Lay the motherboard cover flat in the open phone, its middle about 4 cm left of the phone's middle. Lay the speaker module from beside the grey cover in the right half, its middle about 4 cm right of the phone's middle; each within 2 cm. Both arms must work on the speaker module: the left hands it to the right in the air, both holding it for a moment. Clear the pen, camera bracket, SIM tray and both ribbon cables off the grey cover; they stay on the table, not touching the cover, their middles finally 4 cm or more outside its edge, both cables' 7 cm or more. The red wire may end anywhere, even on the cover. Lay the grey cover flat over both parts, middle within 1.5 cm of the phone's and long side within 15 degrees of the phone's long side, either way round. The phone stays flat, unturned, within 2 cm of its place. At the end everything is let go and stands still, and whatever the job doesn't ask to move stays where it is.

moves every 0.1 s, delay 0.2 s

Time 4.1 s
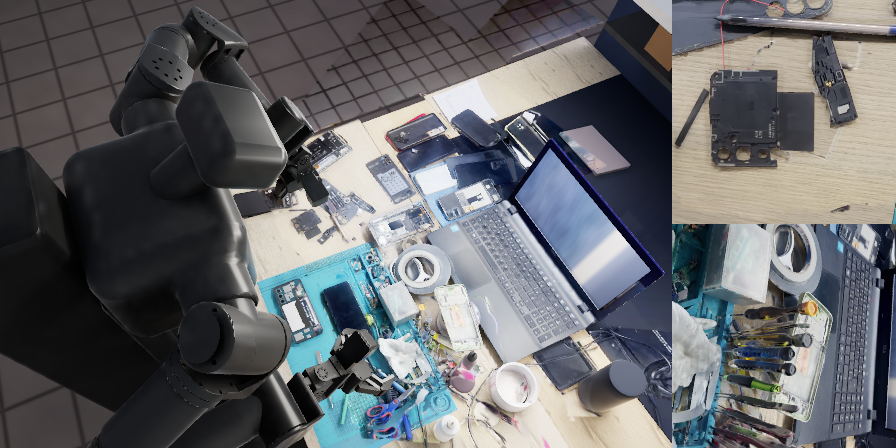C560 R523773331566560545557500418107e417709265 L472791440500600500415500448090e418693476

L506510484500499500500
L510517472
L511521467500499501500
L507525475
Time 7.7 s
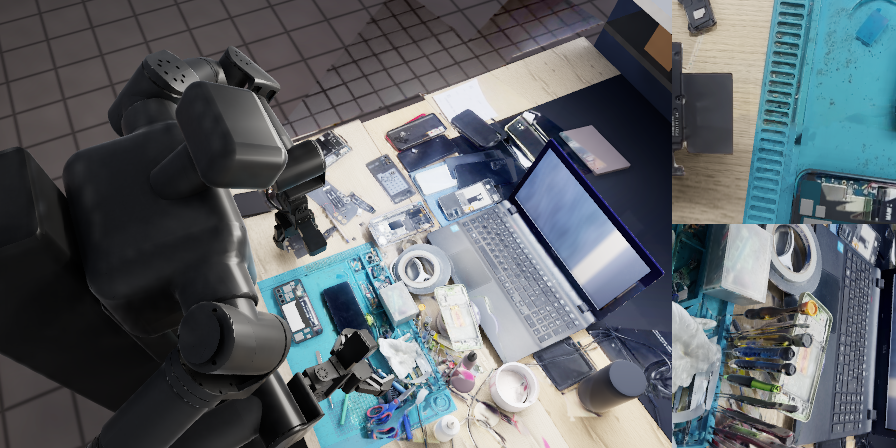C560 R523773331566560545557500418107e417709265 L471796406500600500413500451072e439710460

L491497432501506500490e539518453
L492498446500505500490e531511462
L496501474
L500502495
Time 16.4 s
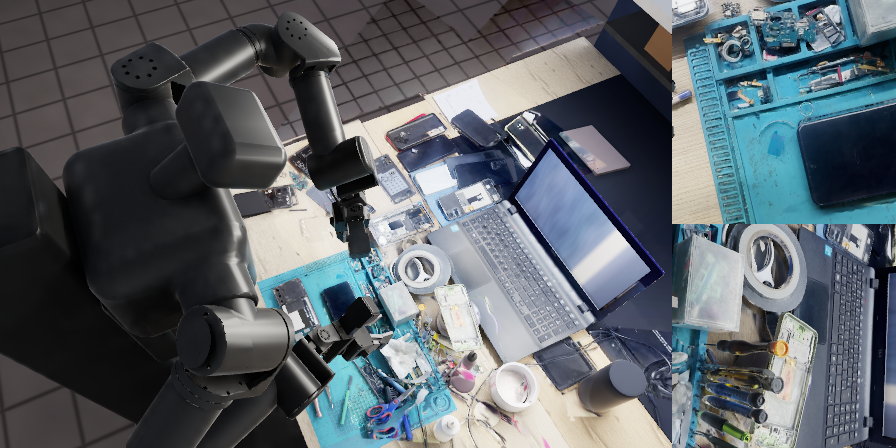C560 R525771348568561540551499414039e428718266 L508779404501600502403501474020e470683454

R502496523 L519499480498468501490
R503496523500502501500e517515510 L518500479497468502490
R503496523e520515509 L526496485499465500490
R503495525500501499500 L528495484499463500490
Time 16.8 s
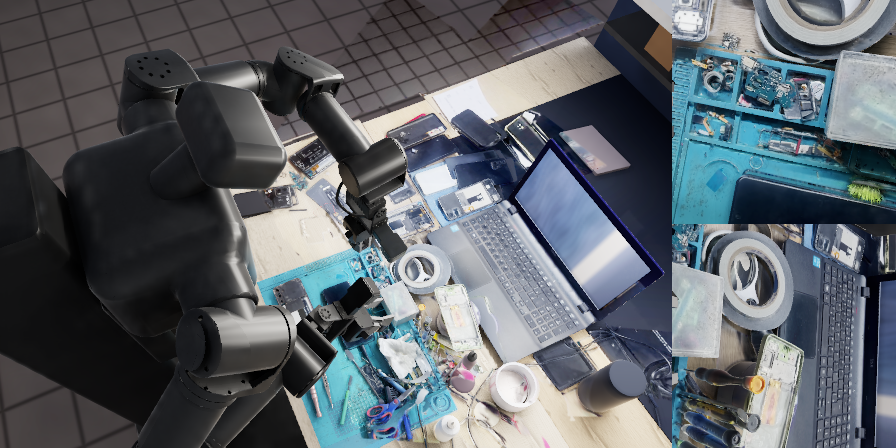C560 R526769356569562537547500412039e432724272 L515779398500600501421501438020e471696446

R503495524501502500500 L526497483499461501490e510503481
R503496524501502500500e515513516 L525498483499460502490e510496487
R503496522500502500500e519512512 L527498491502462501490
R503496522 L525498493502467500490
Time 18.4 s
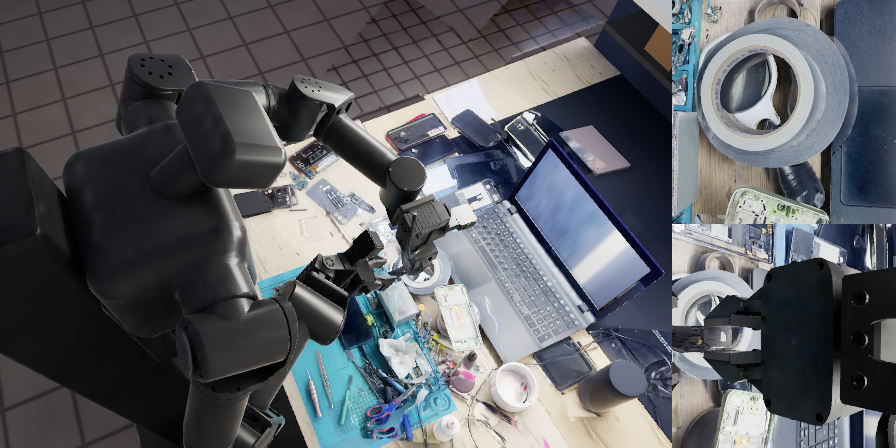C560 R528766376571562533542499409039e448734284 L541775382499600500542500409020e477699432

hold
R506505503
R512510506
R517512508
R520513508e525505504
R516510506e525503499
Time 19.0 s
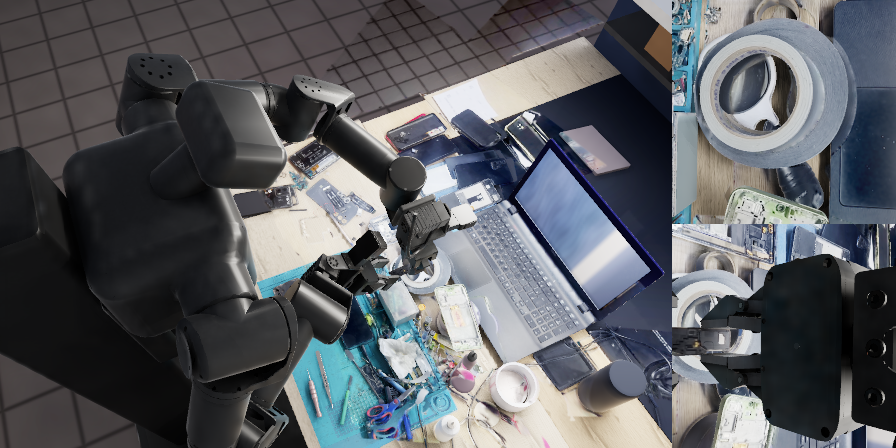C560 R531769378571562533543499410039e452735285 L541775382499600500542501409020e477699432

R511506504
R504502503500500500470
R501501501501500500470
R499500501501500501479
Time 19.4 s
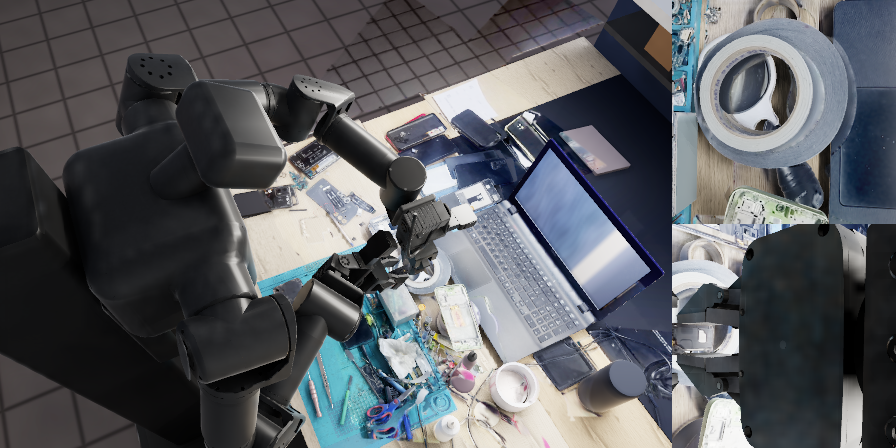C560 R536772380572562532542499409029e458736286 L541775382499600500542501409020e477699432

R499500500500500501488
R499500500500500500488
R500500500500501500488
hold
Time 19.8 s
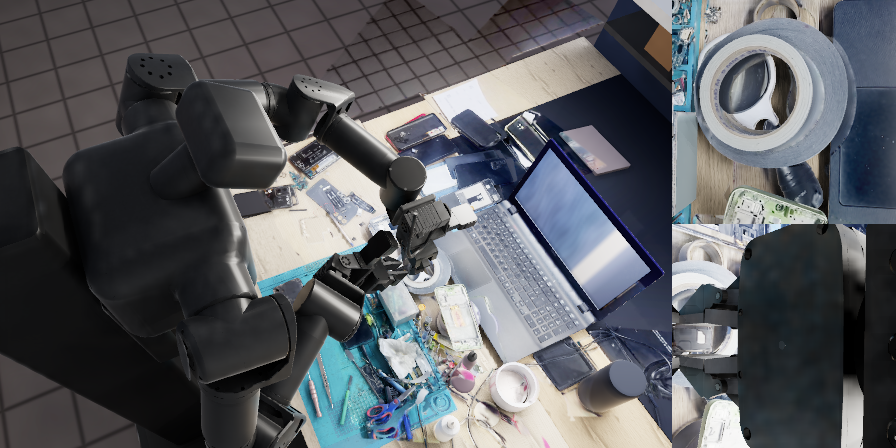C560 R536772380572562533542499409021e458736286 L541775382499600500542500409020e477699432

Re504500498
Re504500497
hold
hold
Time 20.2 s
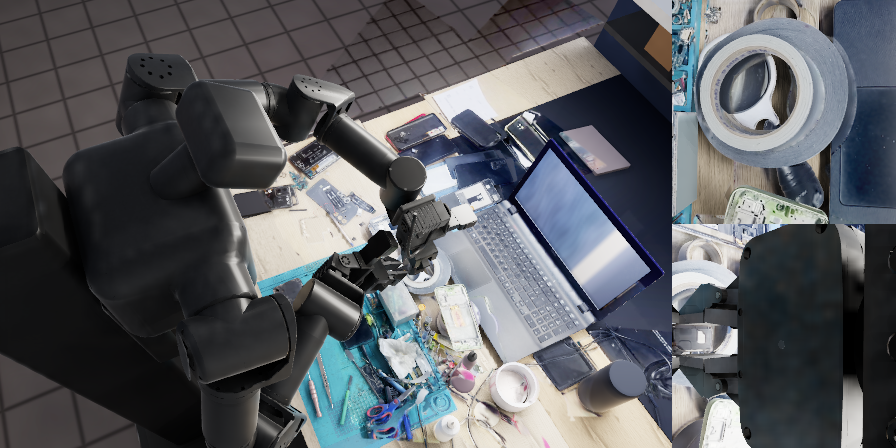C560 R536772380572562532541500409021e458736286 L541774382499600500542501409020e477699432

hold
L500500500500500500514
L500500500500500500514
L500500500500500500512
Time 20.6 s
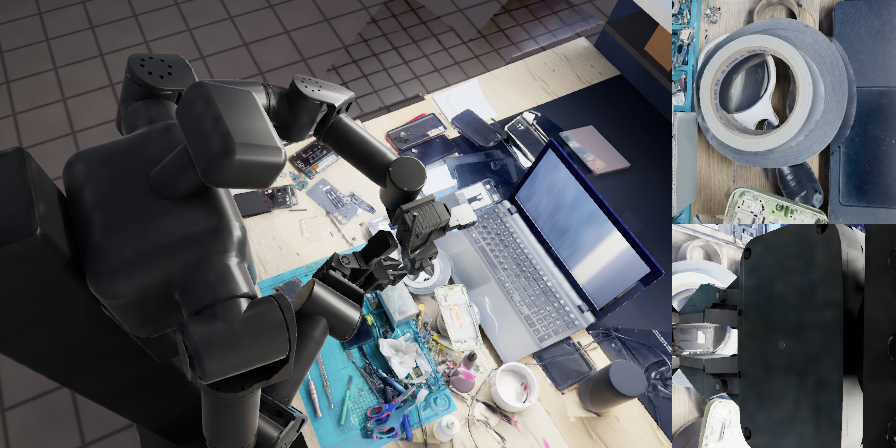C560 R536772380572562532542499409021e458736286 L541774382499600500542501409022e477699432

hold
hold
hold
hold
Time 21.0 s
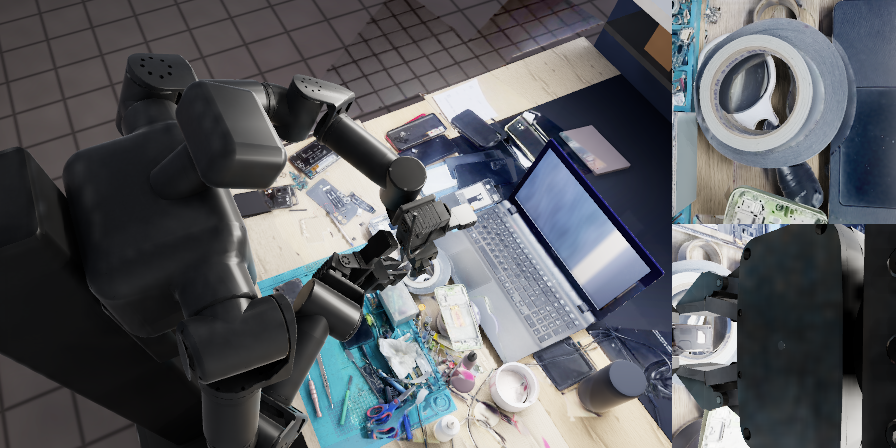C560 R536772380572562532542499409021e458736285 L541774382499600500542501409034e478698432

hold
R492503493500498500490 L507495507
R484506485500496500490 L515490514
R470510481499483501490 L508492520500507499500
R462511482498472501490 L495498522499516499500e502481516
R461512480496468500490 L477508530500525500486e496483526
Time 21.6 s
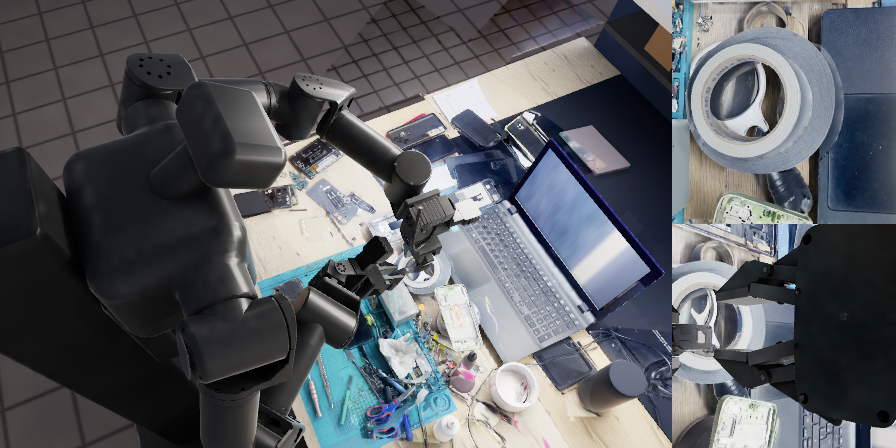C560 R530774377567562541551501414021e460732276 L544772386499600500538500407034e478696434

R460512481497468500490 L468512538502530499486
R460512481497468500490 L462514537501532500490
R460513480496467500490 L460514536501532500500
R460512481497467500490 L461513535501532500500
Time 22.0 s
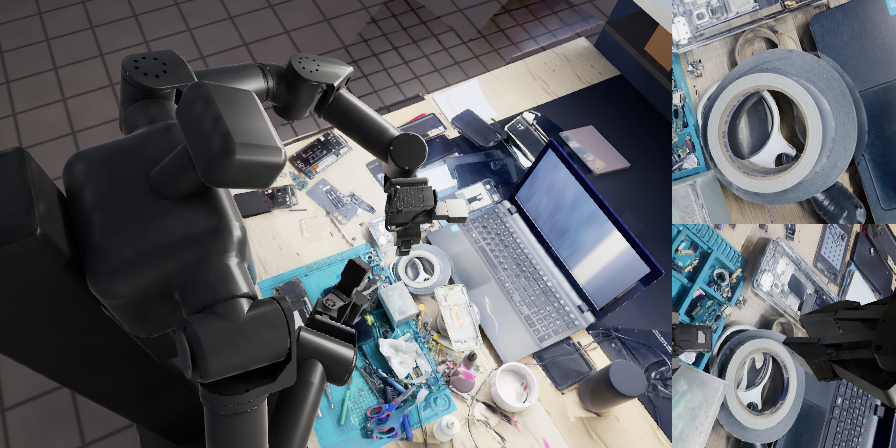C560 R513779370542564565584499446021e470721255 L532777398500600499497499400021e475691443

R462511481497467500490 L461514534500532501500
R462513480497468500490 L461514533500532501500
R463512481497468500490 L460513532500532500500
R462512481497468500490 L458513531500533500500
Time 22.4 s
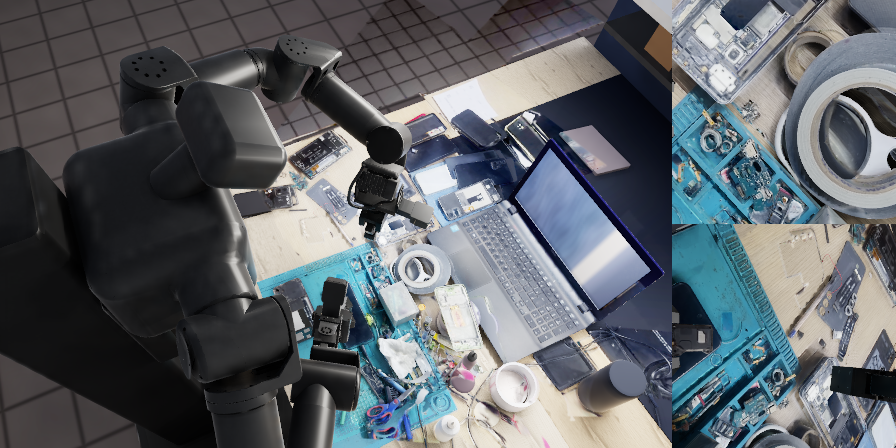C560 R496783364508566575600499491021e481709246 L517783412500600500452500412021e468689454

R464511482498468500490 L457513532500533501500e476477530
R472510486498475500490 L465510526500525501500e483477523
R481508490499483500490 L474507522501518501500
R491503496500492500490 L488502512501509500500
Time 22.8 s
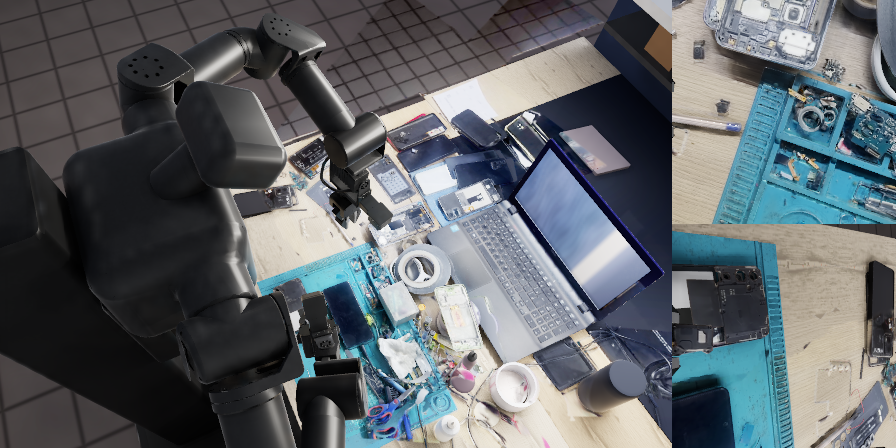C560 R481787356475568569594500534021e487705244 L501789423500600500419500441021e460684464

R498501499 L494500504
hold
hold
hold
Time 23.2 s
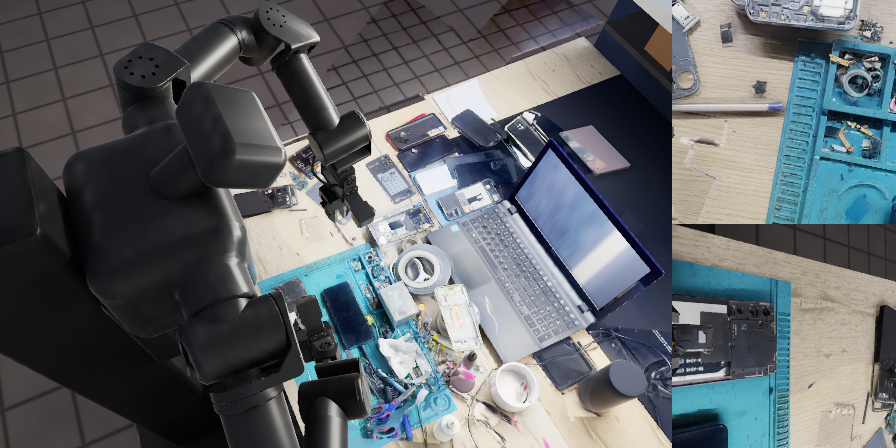C560 R478788355470568567591500540021e488705245 L498790426500600500415500448021e458681466

R499511502 L505507492
R499522503 L511514485500499500500
R498522503 L510525484
R499516502 L506532487
R499507502 L500526494
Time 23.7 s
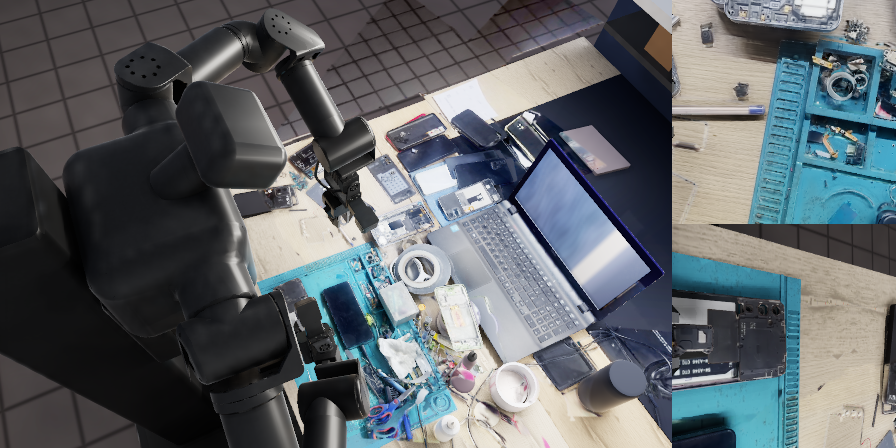C560 R478794356471568567591500540020e487708247 L502794422501600500415501447021e461685463

R499502501 L498518497
L499509500
L499505500
R500500501500499500514 L499502500500499500480
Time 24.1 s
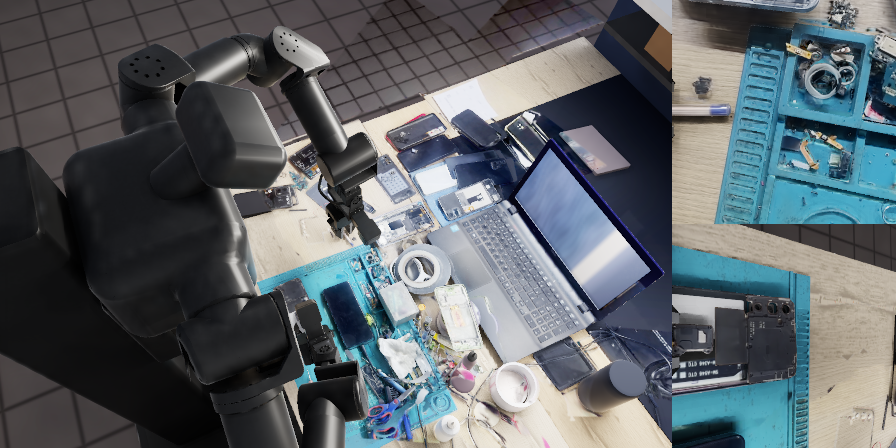C560 R478796356471568567591500540020e487710248 L502802420500600500415500447021e463689460

R500500501500499500514 L499502500500499500480
R500500501500500500511 L499501500500499501489
L500501500500500501494
L500501500500500500494
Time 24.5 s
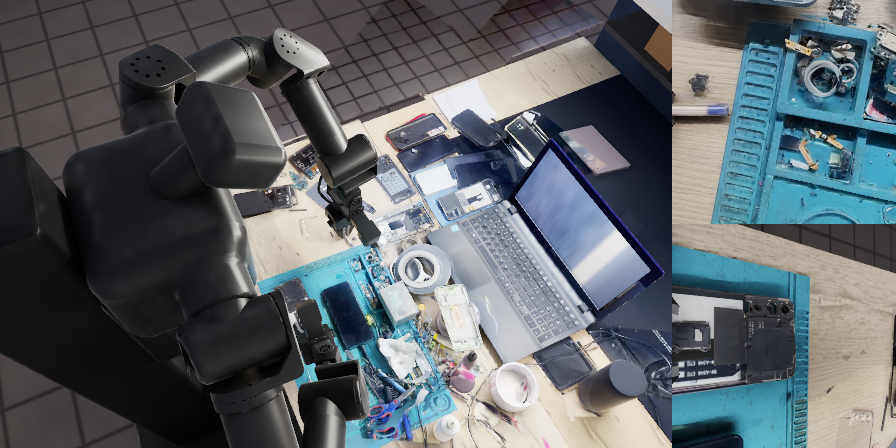C560 R478796356470568567591500541032e487710248 L502802420500600500416500446007e463690459

L500501501500500500494
hold
R500492499 L499494500
R501483497 L499488500
R503478496 L501483500
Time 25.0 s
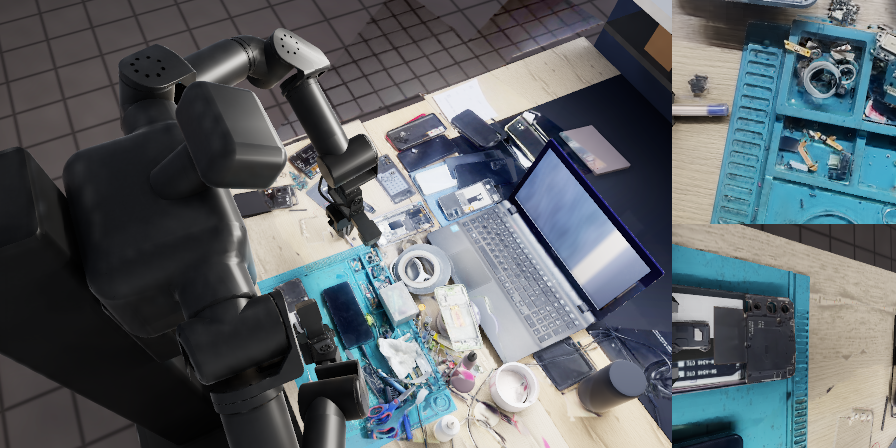C560 R478795356470568566591500541032e487709247 L502802420499600500416500446007e463689460

R503479496 L504482500
R502487498 L503489500
R502495499 L503495500
L501498500
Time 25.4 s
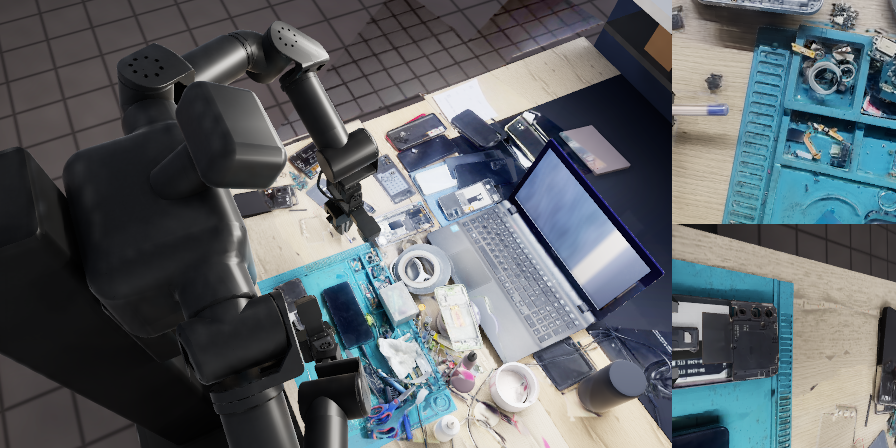C560 R478788355470568567591500541032e489705245 L502797420499600500416500446007e462687461

L501498500
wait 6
R504495491500502499500 L488500497
R509489482499503499500 L477499495500501500494
R516481465497505499500 L456499490500503500494
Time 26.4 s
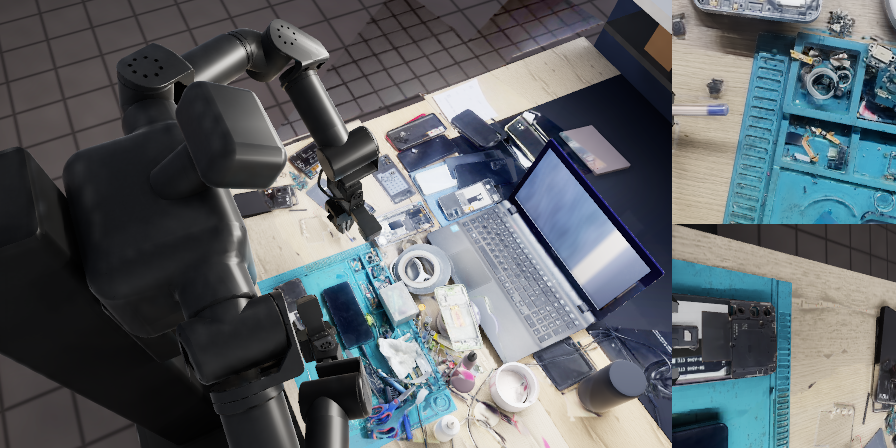C560 R479787355471568567592500540032e490702244 L502796420500600501416500446007e461687462

R522474456496507499500 L443499488500503500494
R525472449495507498500 L433499485499503502494
R524472449495507498500 L433499485499503501494
R518479459496505499500 L433499485499504501494
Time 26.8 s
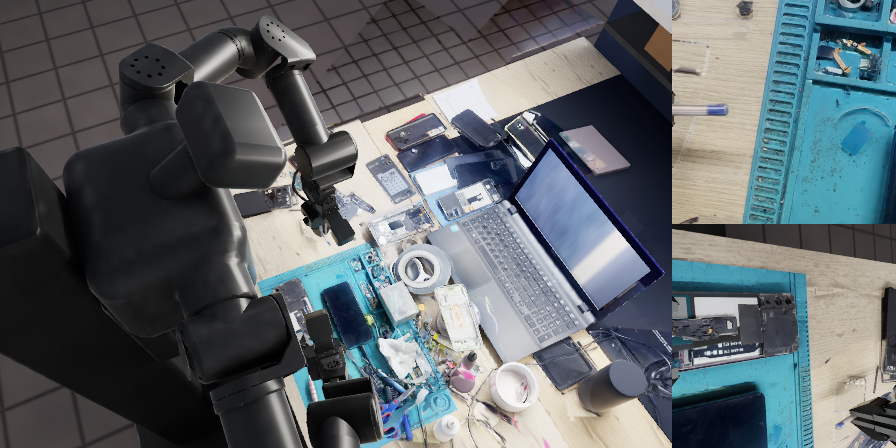C560 R488777339479571567595500530032e496682238 L481795416501600501414501449007e452690467

R512485469496503499500 L431499485499504502494
R505493485 L438501487499503502494
R500498494 L443502487499503502494
R498500500 L463512492
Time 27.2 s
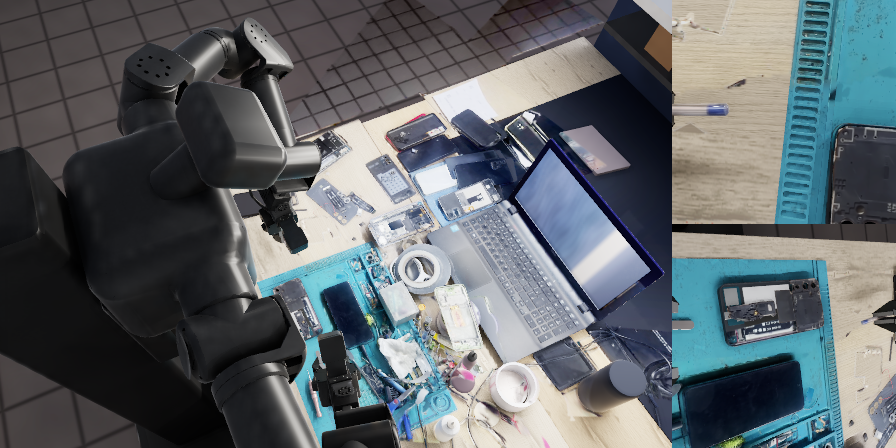C560 R494771327484575565597499525032e502663237 L460794412501600501412502453007e443694470

L478521495
L492520499
L494515499
L498508499500500500514
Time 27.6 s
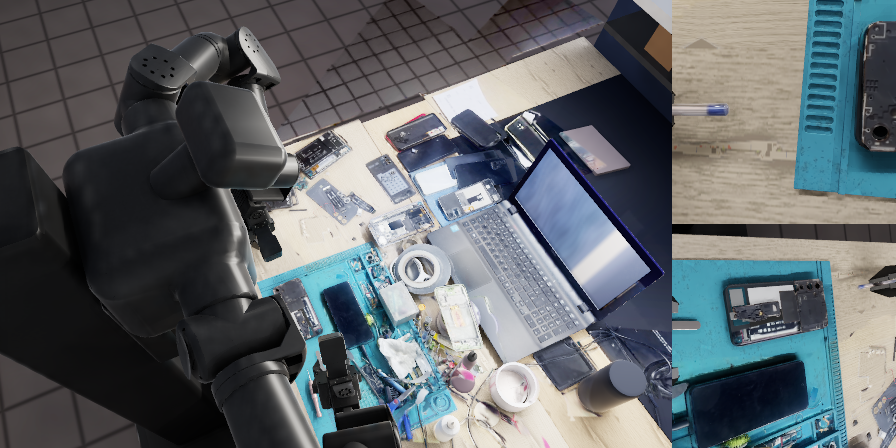C560 R494771327484575564597499525032e502661238 L448799409500600500411501455007e437698470

L498502500500500500511
L499500500500500500509
hold
hold
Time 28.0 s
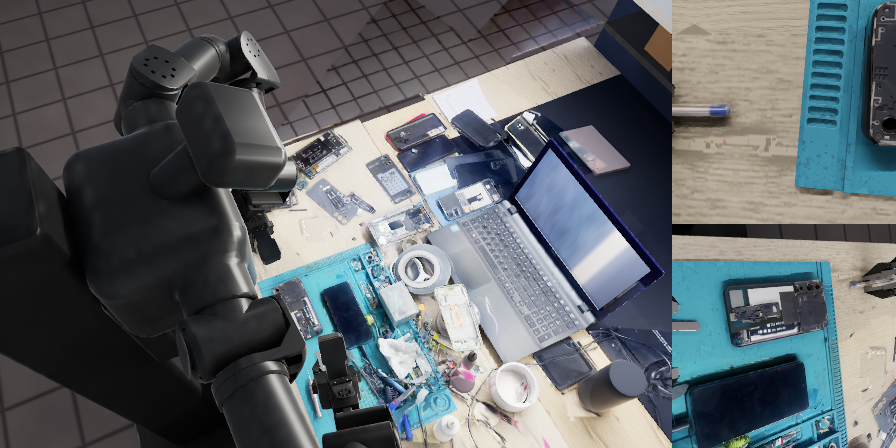C560 R494771327484575564597499525032e502661238 L447801409500600500411500455016e437699469

hold
L500490501
L501478501
L514475512500499500500
L525479524
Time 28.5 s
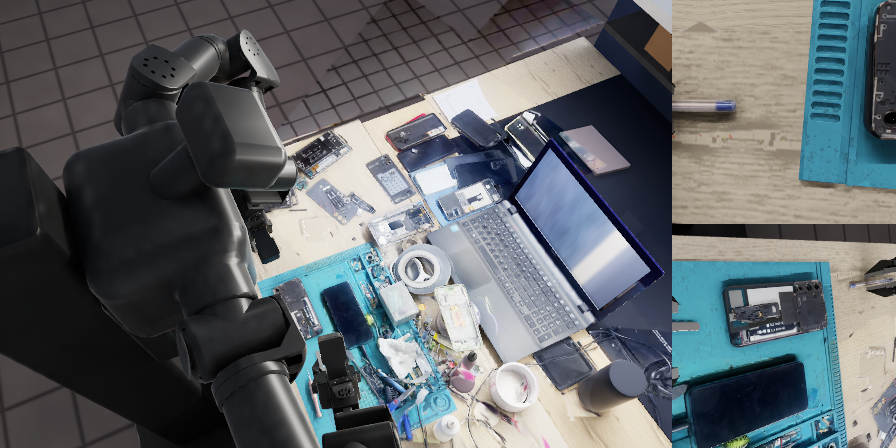C560 R494771327484575564597499525032e502661237 L446799409499600501411500455017e437697470

L538487539501497498517
L542492547501496498517
L544495553501496499512
L545495554501496499500
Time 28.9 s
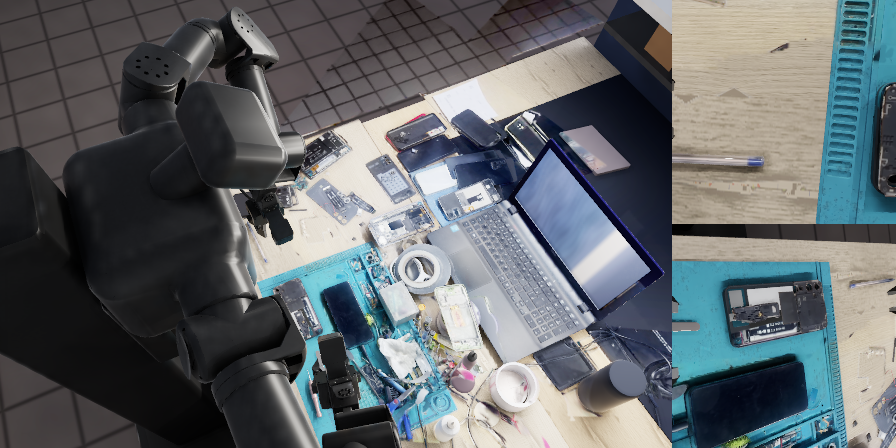C560 R494771327484575564597499525032e502661237 L456792419499600499412499453026e436688475

L545495554502496499500
L545495553502496499500
L544496552501497499500
L543496552501497499500
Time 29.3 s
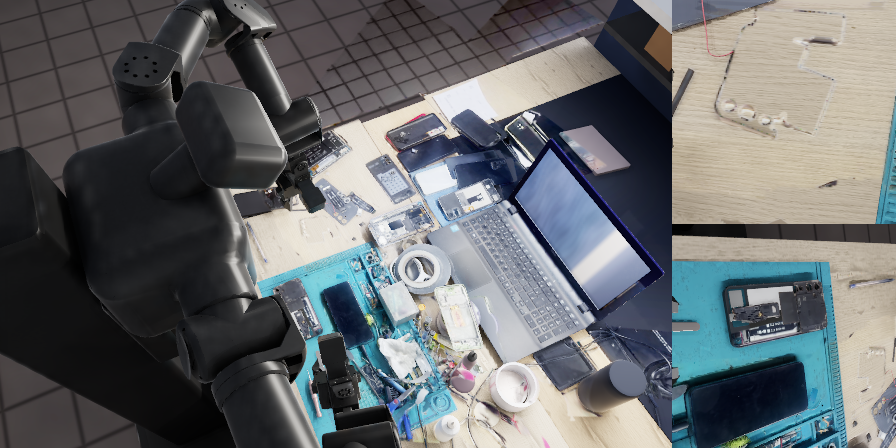C560 R494771327484575564597499525032e502661237 L475791441499600499414499449034e435677478

L533497541502497499500
L525497529502498499500
L512499513
L505499506
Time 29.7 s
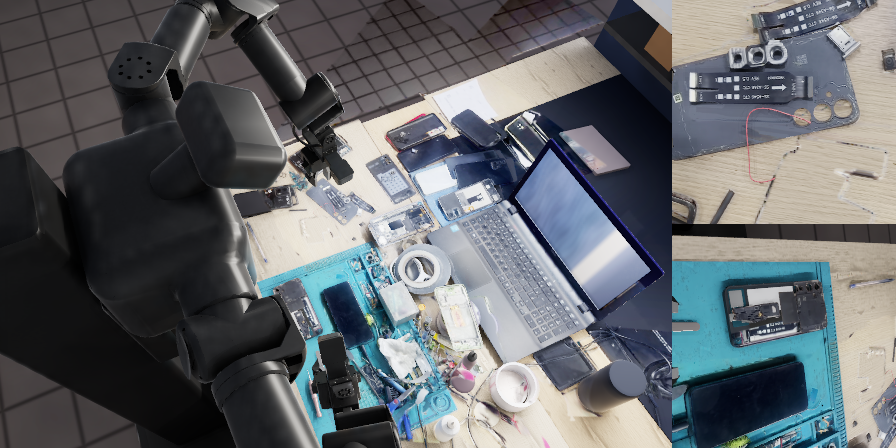C560 R494771327484575564597499525032e502661237 L488790457500600500416500446034e437673478

hold
hold
L503509495
L506517490
L505527489
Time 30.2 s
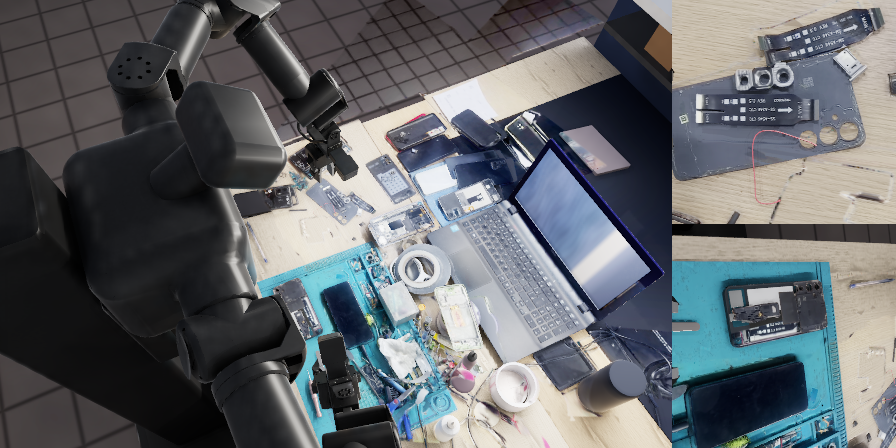C560 R494771327484575564597499525032e502661237 L490790458500600501416501446034e439674477

L503533492
L500526496
L498517498
L500508500
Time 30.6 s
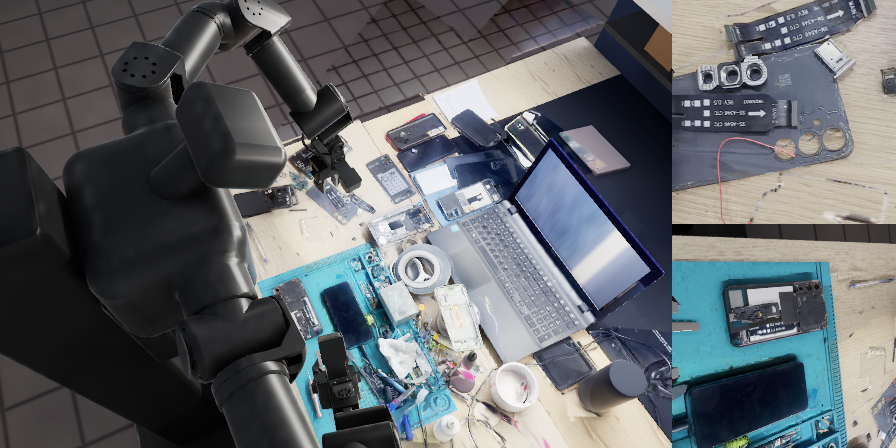C560 R494771327484575564597499525032e502661237 L492800455500600501416501446034e443679475

L500504500
hold
hold
hold
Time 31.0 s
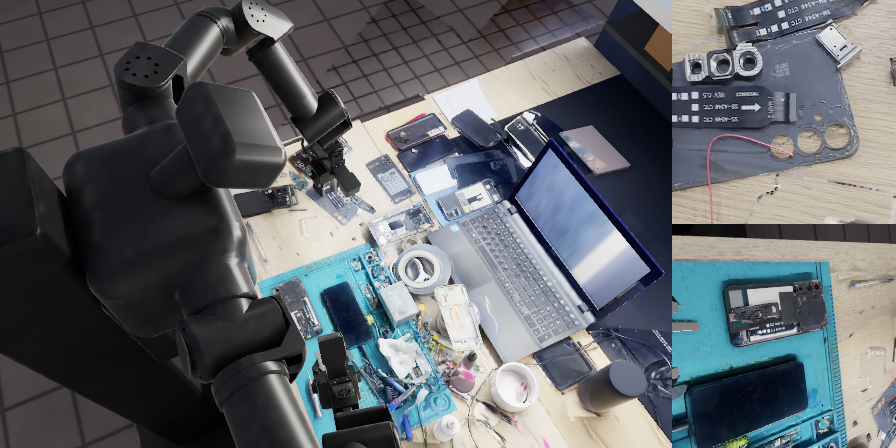C560 R494771327484575564597499525032e502661237 L491803455500600501416500446034e444681474

hold
hold
L500502500
L500501500
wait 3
L500502499
L500502499
L499502500
L498502500
L498502500
L498502500
L498502500
L498502500
L498502500
L498502500
L498502500
L498502500
L498502500
L498502500
L498502500
L498501500
L498500500
L498500500500500500479
L499500500500500500479
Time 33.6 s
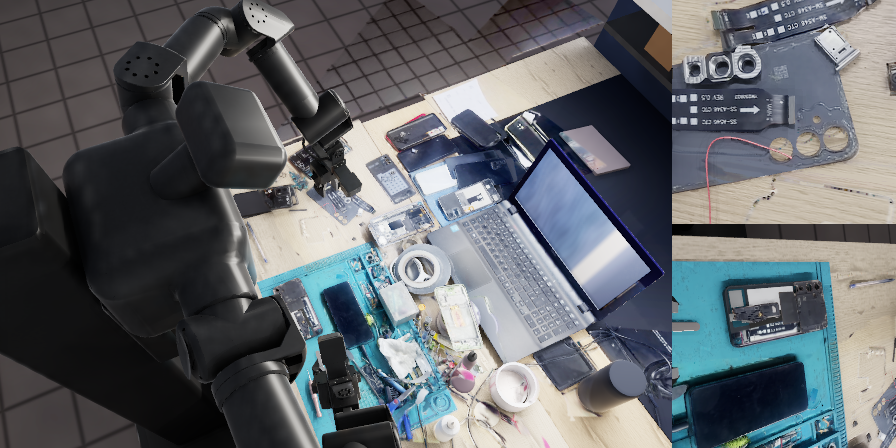C560 R494771327484575564597499525032e502661237 L492803455500600501416500446035e445681474

L499500501500500500484
L499500501500500501491
L498499501500500501491
L498499501500500500491
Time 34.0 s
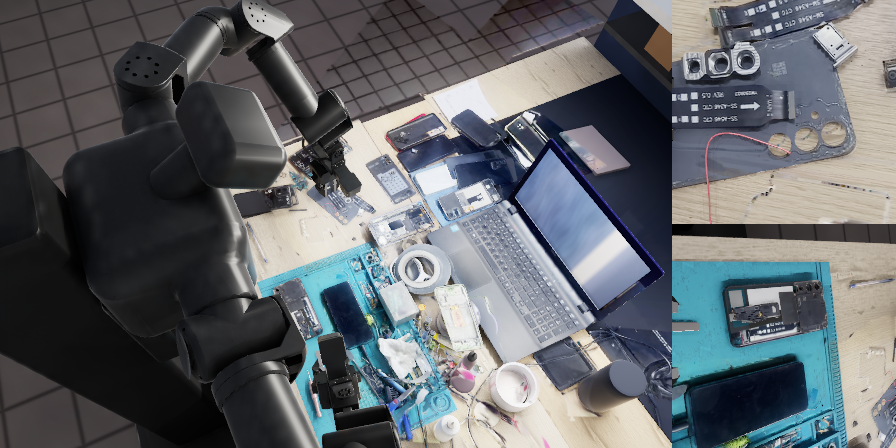C560 R494771327484575564597499525032e502661237 L492802454500600500416500446024e444681474

L498493501
L499487501
L500483501
L500483501
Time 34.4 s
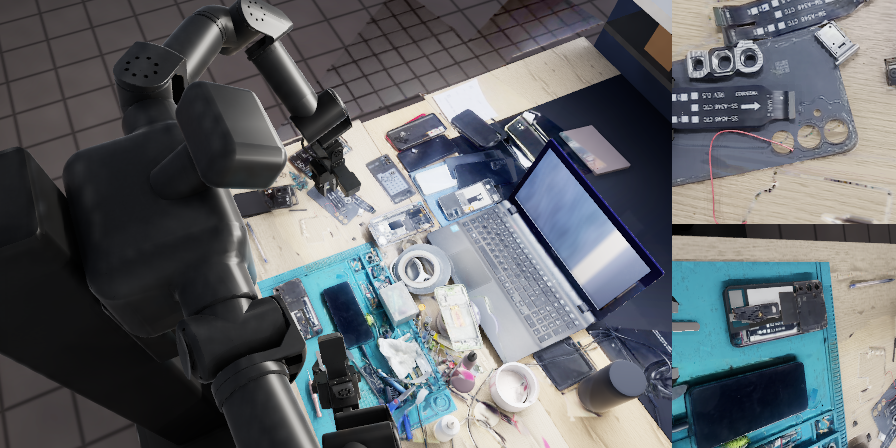C560 R494771327484575564597499525032e502661237 L492800455500600500416501446024e444680475

L499489500
L499495500
L498499500
hold
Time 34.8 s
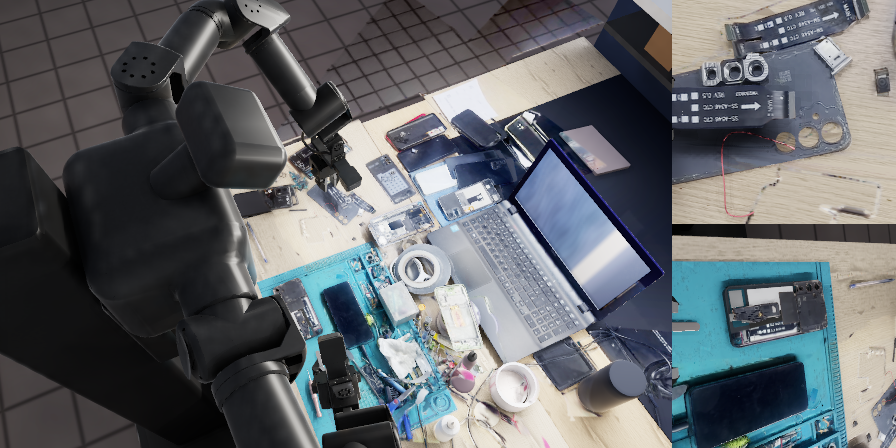C560 R494771327484575564597499525032e502661237 L492796455501600500416501446024e442677476

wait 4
L491499494
L482499488500501500490
L467499478500503500490
L455499471500503501490
L447499465499504501490
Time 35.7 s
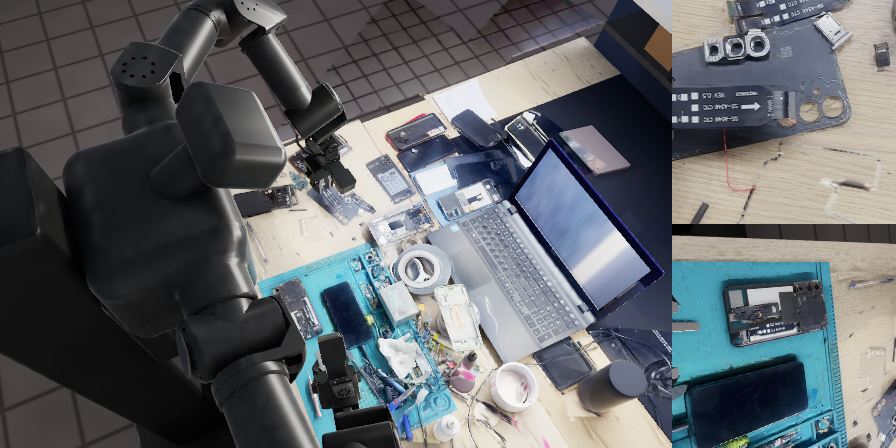C560 R494771327484575564597499525032e502661237 L487796452501600501415501447024e440677477

L447498464499504500490
L446498464499504501490
L446499464499504501490
L453501469499503501490e482517499
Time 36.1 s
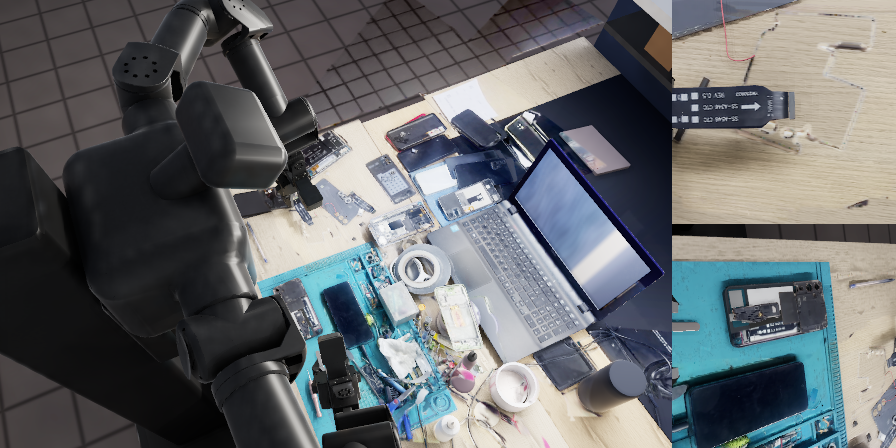C560 R494771327484575564597499525032e502661237 L467795439501600501413501451024e432679478

L459504473499503502490e485517498
L477513483
L488521490
L497520498
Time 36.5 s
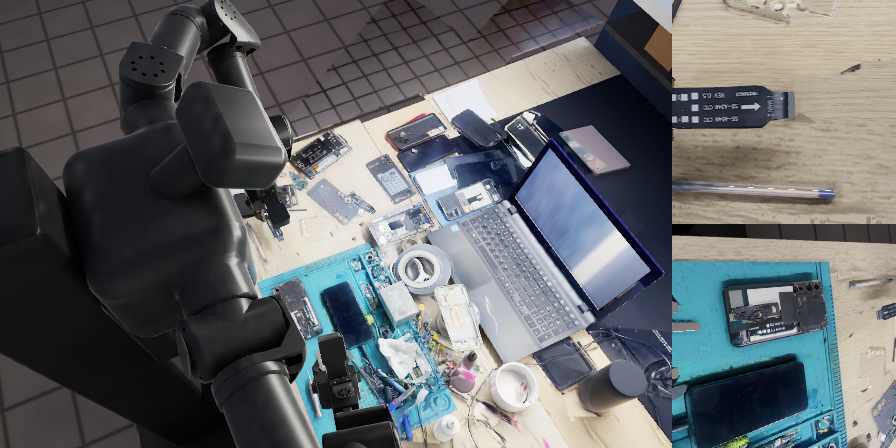C560 R494771327484575564597499525032e502661237 L450796427499600500411500455024e427685478

L497514499
L499506500500500500514
L500502500500500499511
L501500500500500499508
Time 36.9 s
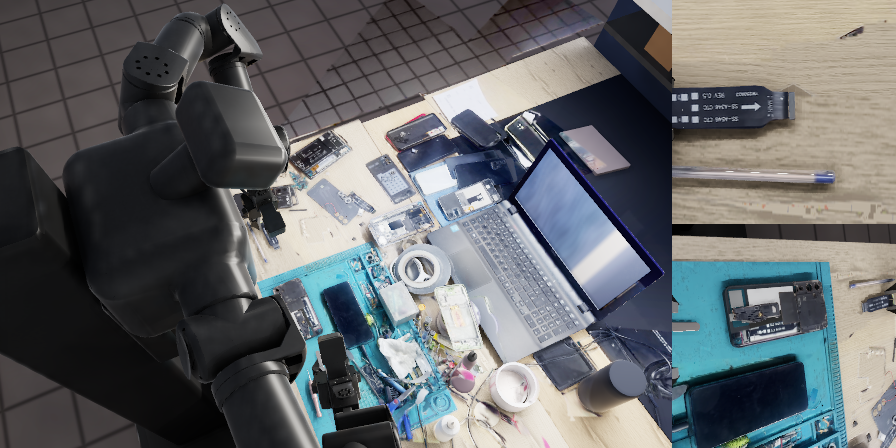C560 R494771327484575564597499525032e502661237 L449802427499600500411499455026e428688477

hold
hold
hold
L502489500
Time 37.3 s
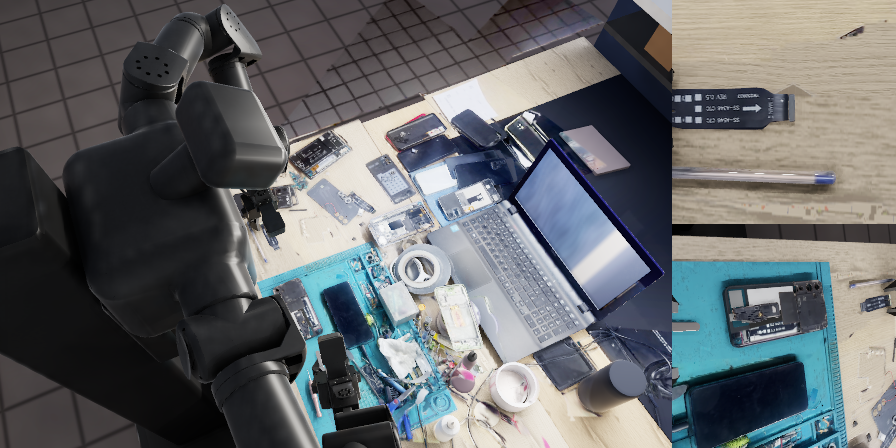C560 R494771327484575564597499525032e502661237 L449802427500600500411500455034e427688477

L503477500
L522475504500506500500
L538479508500513501500
L558486513501519500500
L567493516501521500500
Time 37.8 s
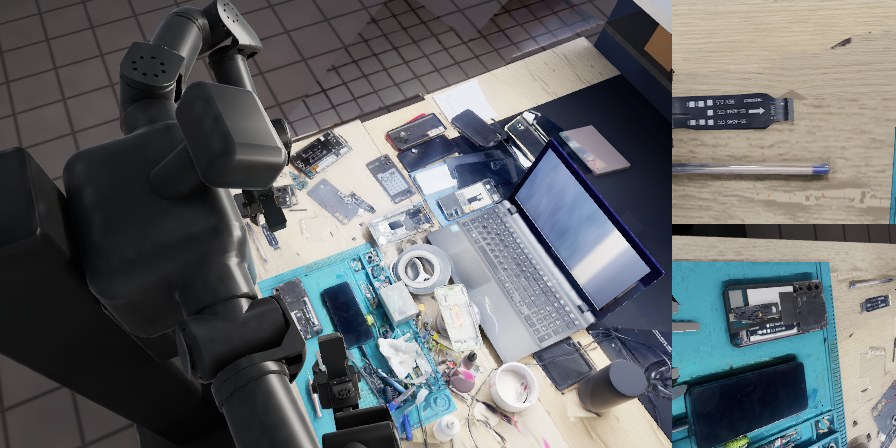C560 R494771327484575564597499525032e502661237 L452795427498600500408498460034e430683478

L571495520501522500500
L570495520502523501500
L570495521502523501500
L571496519502523501500e534489482
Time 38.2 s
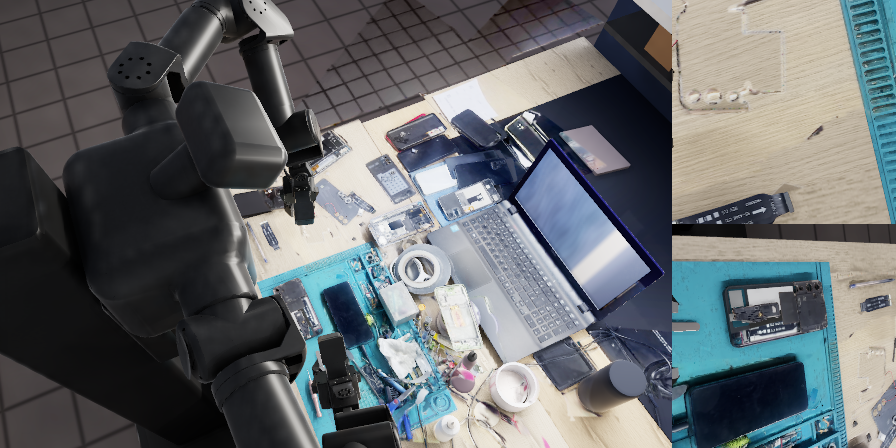C560 R494771327484575564597499525032e502661237 L476792431495600499401495490034e447674474

L569496520502522501500e530496481
L567497516501521501500
L553497513501516500500
L540498510501511500500
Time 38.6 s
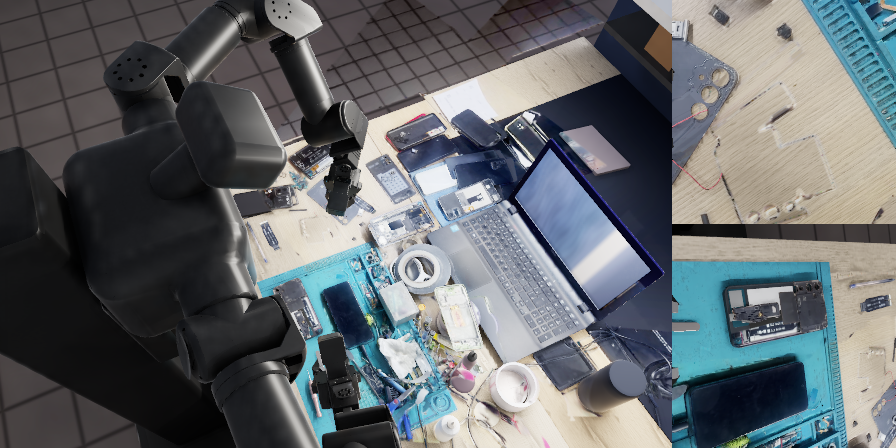C560 R494771327484575564597499525032e502661237 L503791438492600502403492523034e460669467

L519500504500506501500
L508500502
hold
hold
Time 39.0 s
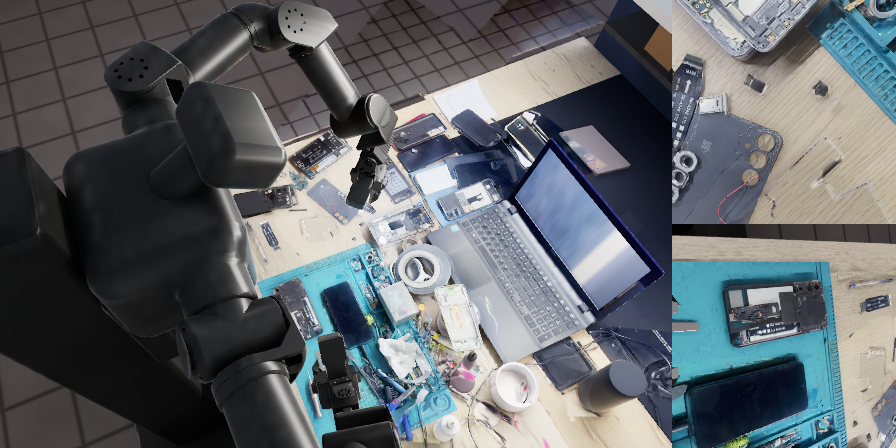C560 R494771327484575564597499525032e502661237 L516790441492600503407492536034e467670462

hold
L498507492501501500500
L495515484501502500500
L493526481499503500500
L494532486
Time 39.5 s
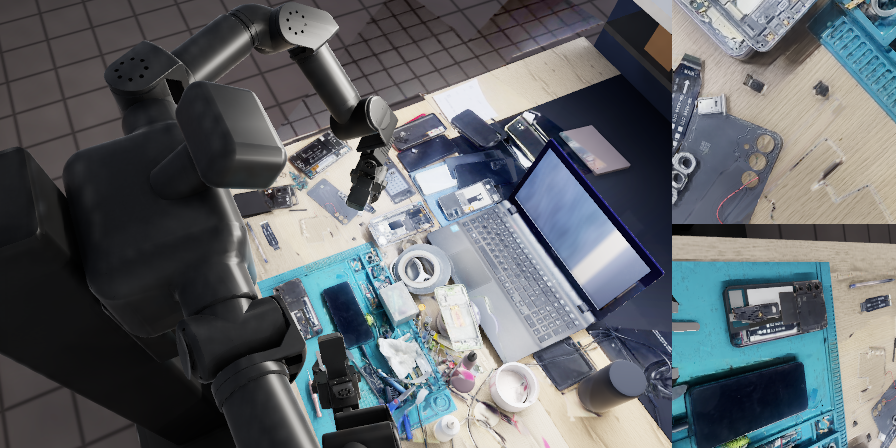C560 R494771327484575564597499525032e502661237 L516792439492600504407491537034e468673460

L496526494
L497517497
L500508500
L500504499
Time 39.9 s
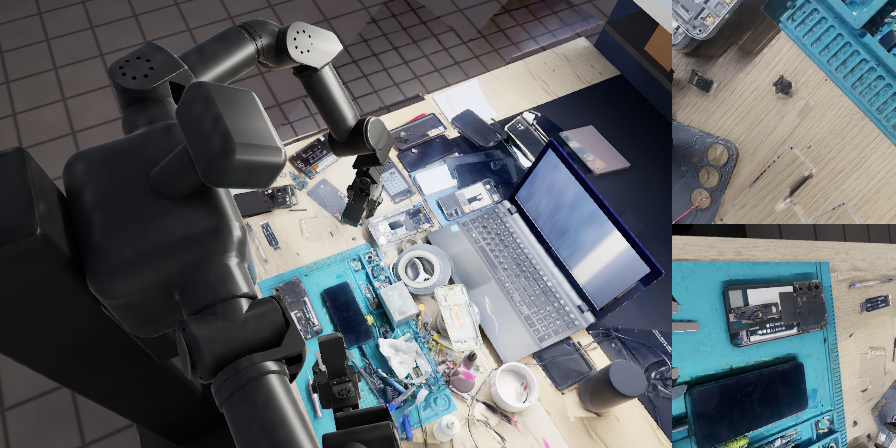C560 R494771327484575564597499525032e502661237 L514802436492600503408492538034e470678457

L500502499500500500479
L500502499500500500479
L498502500500500500485
L497503500500500501491
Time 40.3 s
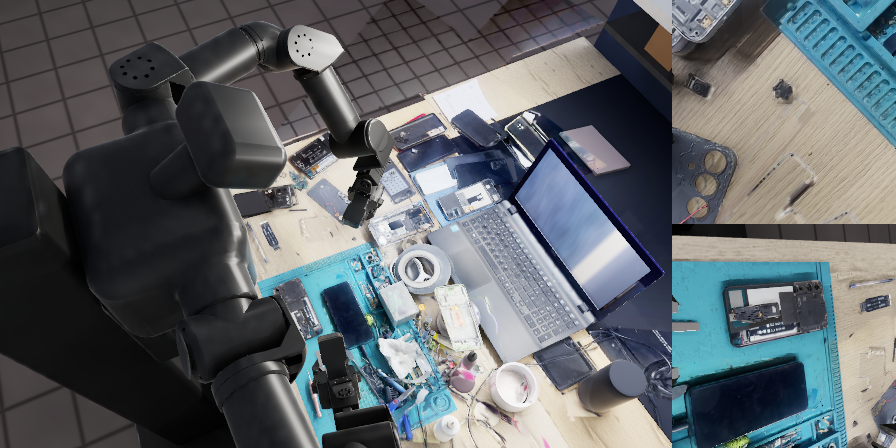C560 R494771327484575564597499525032e502661237 L515802435493600503408492538023e470679457

L497503500500500501491
L497503500501500500491
L497496500
L497490500
